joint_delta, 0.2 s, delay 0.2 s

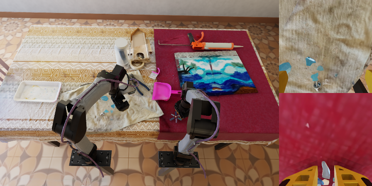R joints -8 96 49 -43 0 55, 255 -266 15, 0 0 -100, -89 -45 0, 16. L joints -24 93 72 -61 5 34, 284 87 123, 9 -14 -99, -85 -52 0, 93. Camera -148 -16 955, 50 0 -87, 1 -100 1

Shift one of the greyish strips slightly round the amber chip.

R502359485494497490499
